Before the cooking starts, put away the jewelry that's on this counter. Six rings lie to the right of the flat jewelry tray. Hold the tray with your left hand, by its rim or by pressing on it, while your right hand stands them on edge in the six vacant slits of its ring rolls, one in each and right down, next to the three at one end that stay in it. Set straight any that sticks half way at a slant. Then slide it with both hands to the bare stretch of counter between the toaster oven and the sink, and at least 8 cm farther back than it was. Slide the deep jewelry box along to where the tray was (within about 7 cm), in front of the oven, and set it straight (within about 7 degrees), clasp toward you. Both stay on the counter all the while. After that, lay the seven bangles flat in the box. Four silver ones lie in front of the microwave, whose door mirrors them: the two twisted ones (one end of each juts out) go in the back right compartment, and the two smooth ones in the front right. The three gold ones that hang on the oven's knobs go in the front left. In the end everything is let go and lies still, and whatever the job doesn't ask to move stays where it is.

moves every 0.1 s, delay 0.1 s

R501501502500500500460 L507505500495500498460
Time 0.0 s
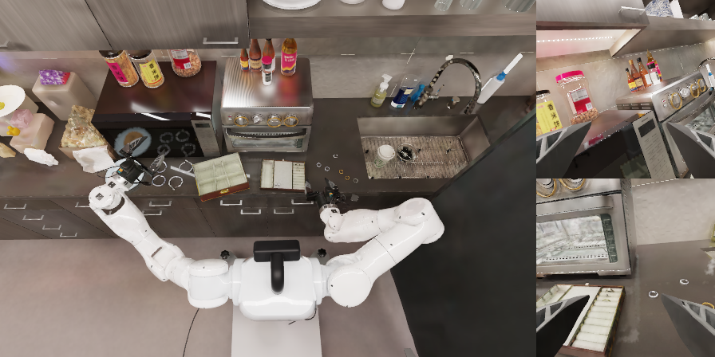C562 R556780401485527595598512512076e617703324 L398720408559486579578533448077e409767307

R503503503499500499460 L514509500491501496460
R507507507498499498471e509509489 L529520501482502492460
R510508511498499498490e511510487 L542529502473502489460e500509480
R515510515497500498500 L550534501470502488469e500508482
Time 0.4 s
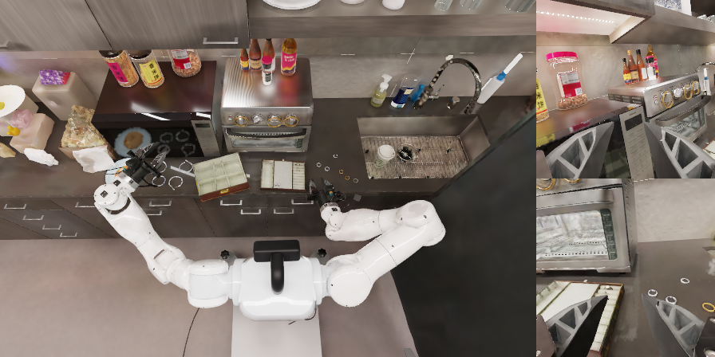C562 R558782403484529594598511514035e618704322 L406726408559496581580513442022e410769305

R515512516496499498500 L551536500469503489488
R517511517497500497500 L551533499472502493500
R517511517497500497500 L549532499474501496500
R514513516496499497500 L546530499478500504500
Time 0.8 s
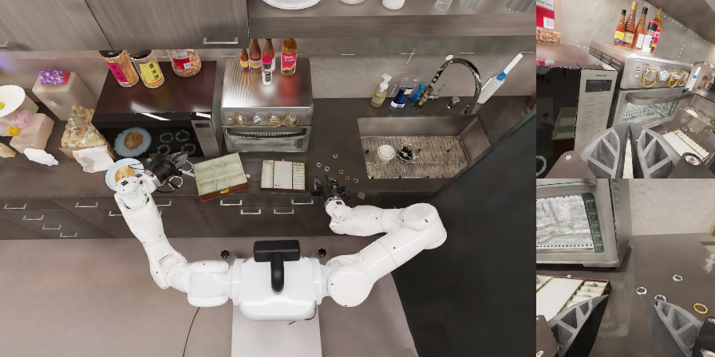C562 R564787409484534592599508514034e620705321 L425739409562519576578475443000e409769300

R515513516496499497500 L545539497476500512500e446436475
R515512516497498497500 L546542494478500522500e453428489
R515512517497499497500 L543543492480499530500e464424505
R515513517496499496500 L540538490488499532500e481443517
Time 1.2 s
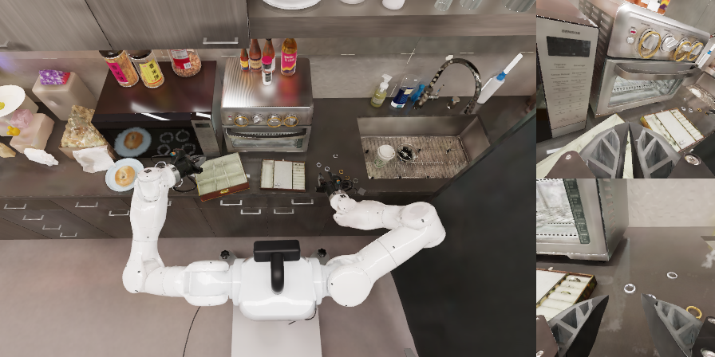C562 R569792415484540590599505516034e619706322 L442750410554548569584474452000e395752295

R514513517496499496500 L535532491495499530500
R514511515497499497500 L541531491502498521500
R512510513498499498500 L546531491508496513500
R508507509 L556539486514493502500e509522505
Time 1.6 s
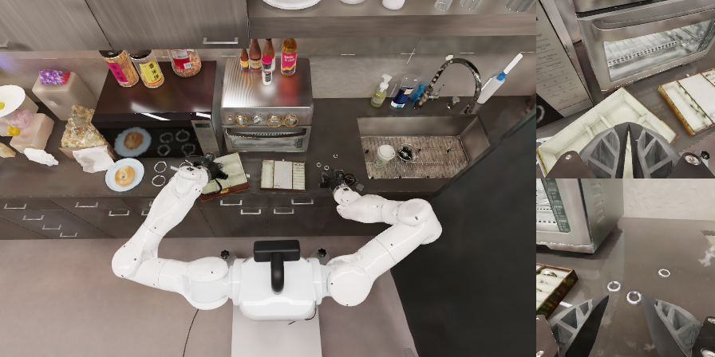C562 R575797422484545588598501517034e617706324 L456763408527566570591506459000e393741302

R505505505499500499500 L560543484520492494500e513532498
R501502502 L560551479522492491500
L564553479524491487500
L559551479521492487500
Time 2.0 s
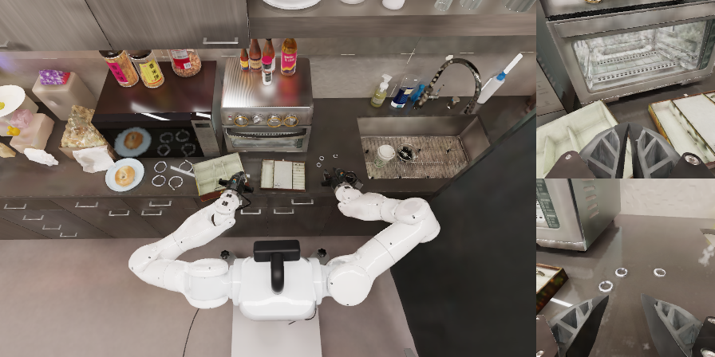C562 R576799424484546587598500517034e617707326 L477777405518535592597510477000e401757302

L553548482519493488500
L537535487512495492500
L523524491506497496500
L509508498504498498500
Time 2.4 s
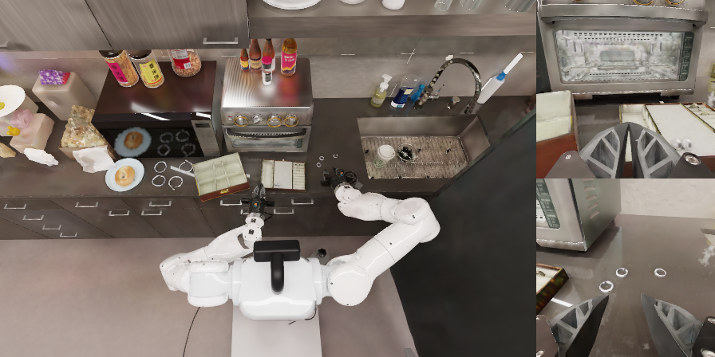C562 R576799424484546587598500518034e617707326 L495792400512509599599501488000e417777300

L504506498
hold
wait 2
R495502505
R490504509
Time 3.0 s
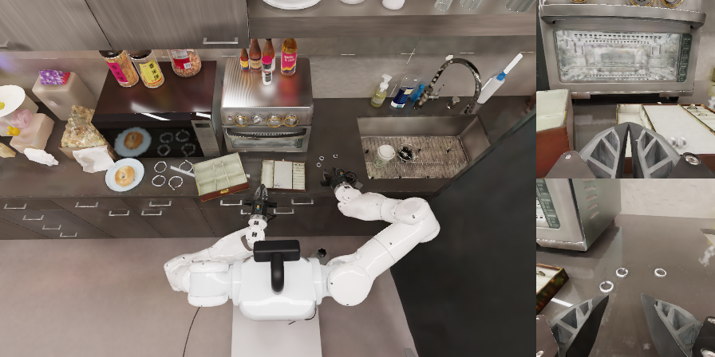C562 R576799424484547587598500518034e616707327 L497793400511506599599500489000e420779300

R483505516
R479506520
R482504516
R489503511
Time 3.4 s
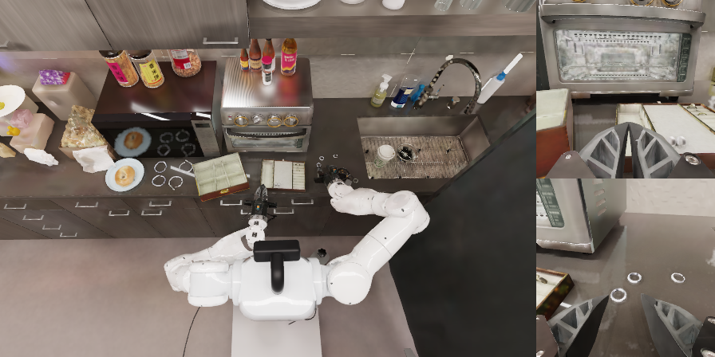C562 R569801430484547587598500518034e611709333 L497793400511506599599500489000e420779300

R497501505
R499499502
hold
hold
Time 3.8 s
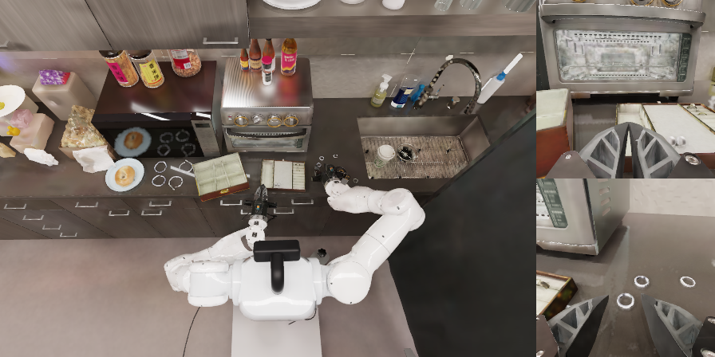C562 R567802432484547587598500518034e609710336 L497793400511506599599500489000e420779300

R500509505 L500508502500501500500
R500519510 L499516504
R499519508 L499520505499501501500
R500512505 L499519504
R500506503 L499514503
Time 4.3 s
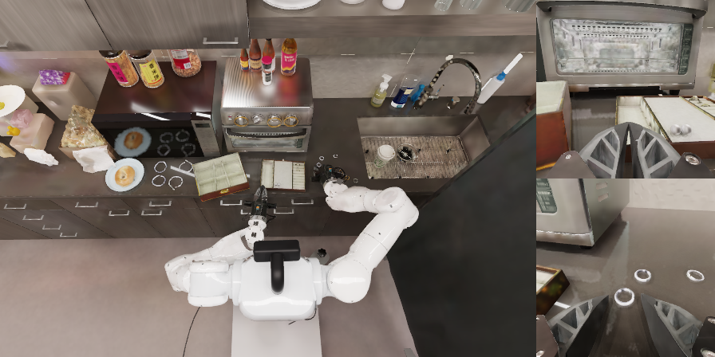C562 R567808434484547587598500518034e606714338 L496798401512507599599500488000e420779300

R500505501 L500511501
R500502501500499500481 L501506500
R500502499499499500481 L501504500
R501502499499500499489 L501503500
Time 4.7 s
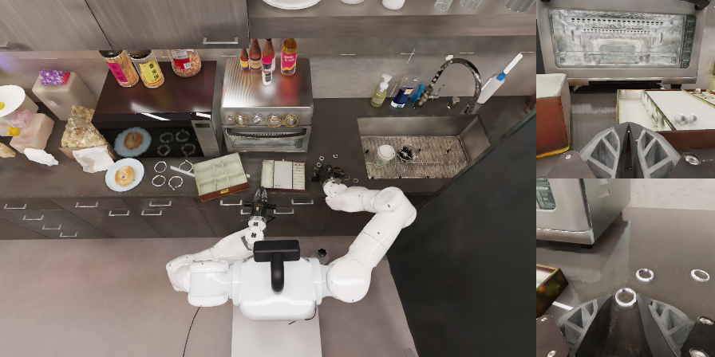C562 R566809435483546587598500518024e606715339 L496803402512507599599500488000e421780300

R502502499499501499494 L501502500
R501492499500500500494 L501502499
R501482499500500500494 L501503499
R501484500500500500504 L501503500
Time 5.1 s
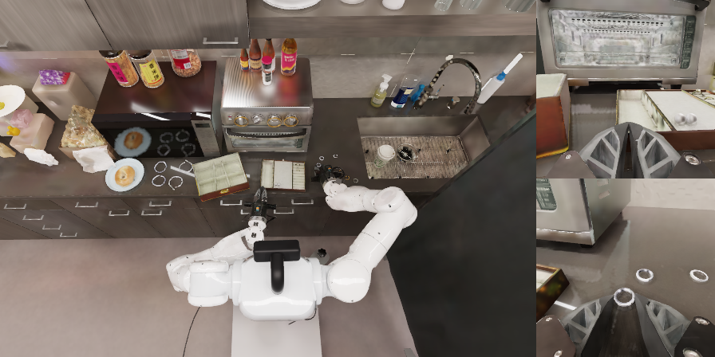C562 R566807435484547587598500518022e606714339 L496803402512506599599500488000e421780300

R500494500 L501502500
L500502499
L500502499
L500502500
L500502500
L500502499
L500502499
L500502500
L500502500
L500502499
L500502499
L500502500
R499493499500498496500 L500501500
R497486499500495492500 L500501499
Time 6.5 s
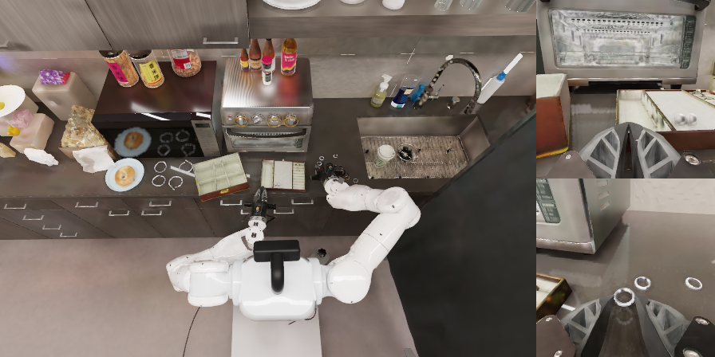C562 R567805435484547587598500518022e607712337 L496803402512506599599500488000e421780300

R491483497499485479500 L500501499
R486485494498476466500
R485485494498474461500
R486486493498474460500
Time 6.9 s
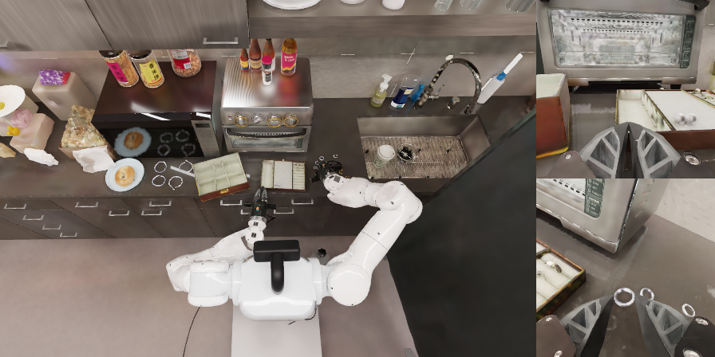C562 R563799432482556581584466542022e601700338 L496803402512507599599500488000e421780300

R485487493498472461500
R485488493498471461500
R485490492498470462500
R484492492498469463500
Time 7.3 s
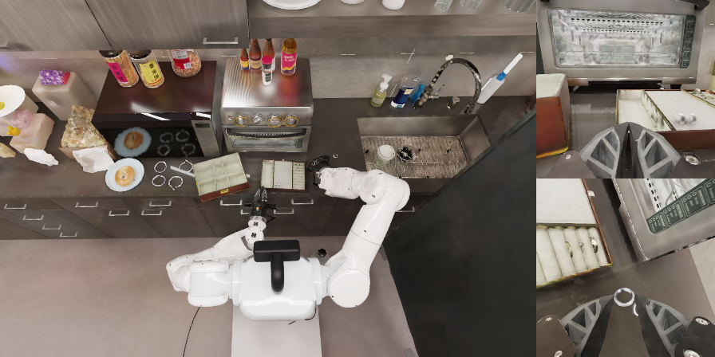C562 R557795429485567573529433568022e585685341 L496803402512507599599500488000e421780300

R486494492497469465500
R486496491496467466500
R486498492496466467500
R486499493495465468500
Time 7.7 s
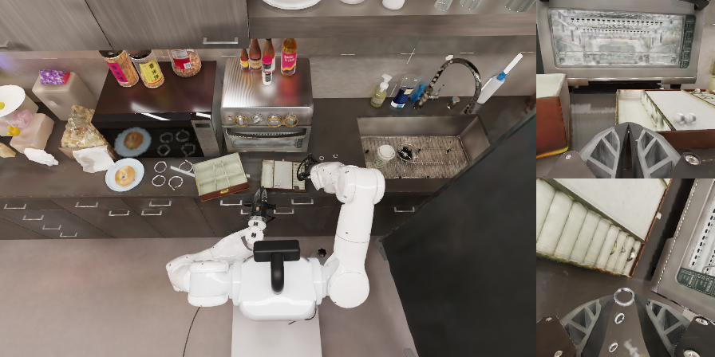C562 R551793425489576564468436570022e567676340 L496803402512507599599500488000e421780300

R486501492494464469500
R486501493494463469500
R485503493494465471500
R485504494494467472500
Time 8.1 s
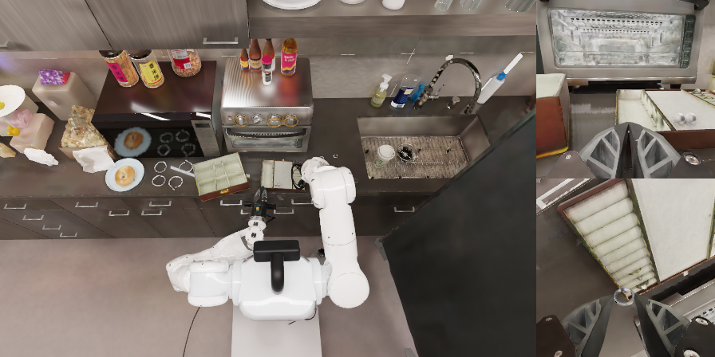C562 R545795420496586552410474535022e546675338 L496803402512507599599500488000e421780300

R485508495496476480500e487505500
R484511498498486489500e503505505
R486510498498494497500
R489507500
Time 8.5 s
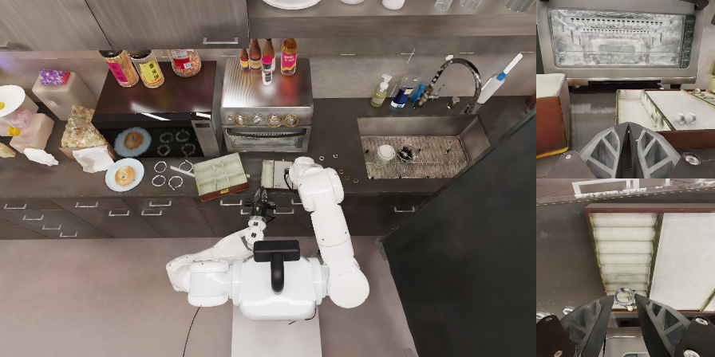C562 R540798418503588547400500507022e539677338 L496803402512507599599500488000e421780300

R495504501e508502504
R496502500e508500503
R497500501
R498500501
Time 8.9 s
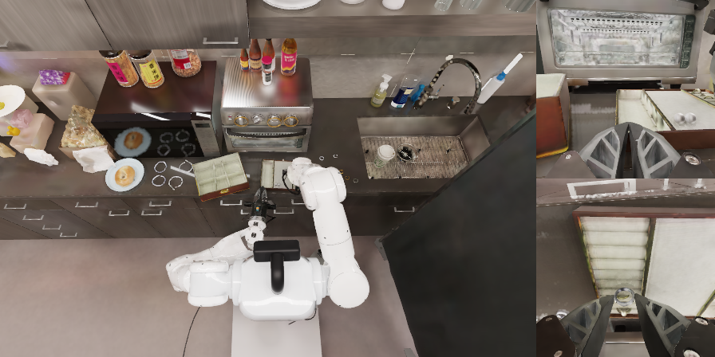C562 R538800418503588547400500506022e541678339 L496803402512507599599500488000e421780300

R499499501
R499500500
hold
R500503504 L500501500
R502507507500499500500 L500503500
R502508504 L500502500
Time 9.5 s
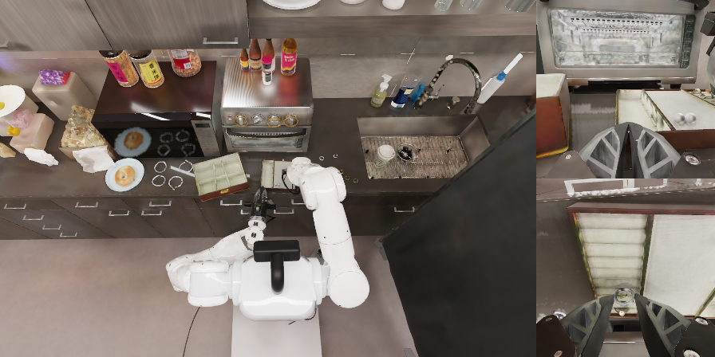C562 R538800419503588547400500506022e541679340 L496803402512507599599500488000e421780300

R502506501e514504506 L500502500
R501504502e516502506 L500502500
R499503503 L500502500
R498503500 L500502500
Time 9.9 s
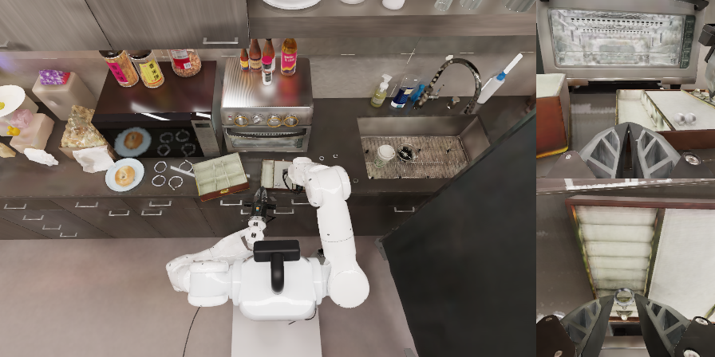C562 R539802420503588547400500505022e545681342 L496803402512507599599500488000e421780300

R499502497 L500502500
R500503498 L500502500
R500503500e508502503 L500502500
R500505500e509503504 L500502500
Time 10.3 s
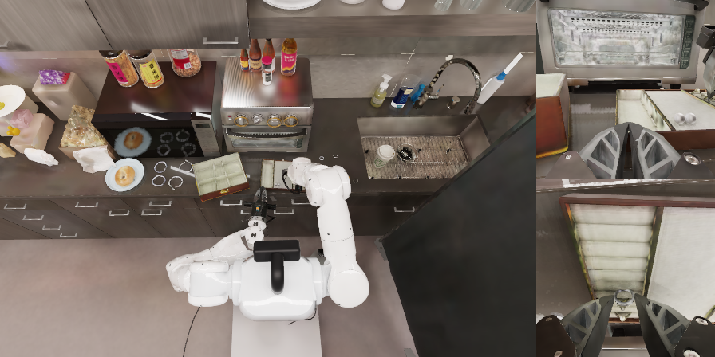C562 R538803420503588547400500505022e545681343 L496803402512507599599500488000e421780300

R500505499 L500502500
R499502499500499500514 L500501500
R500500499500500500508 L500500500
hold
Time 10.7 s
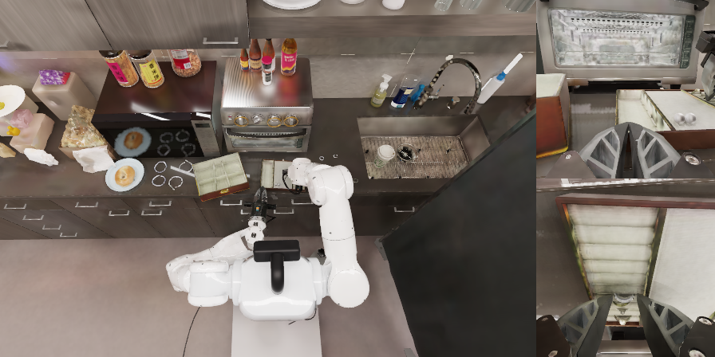C562 R538804420502588547400500505025e547682344 L496803402512507599599500488000e421780300

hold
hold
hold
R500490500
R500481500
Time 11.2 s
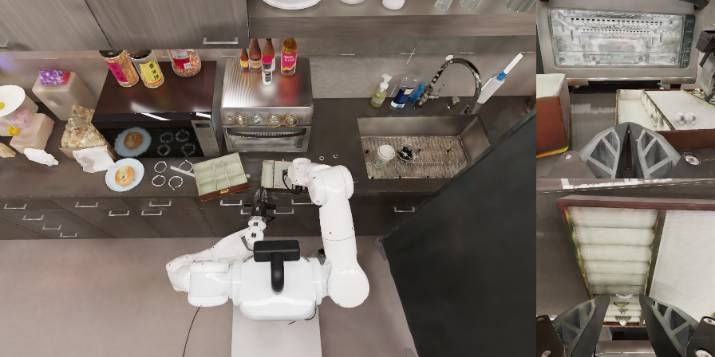C562 R538803420503588547400500505030e548681343 L496803402512507599599500487000e421780300

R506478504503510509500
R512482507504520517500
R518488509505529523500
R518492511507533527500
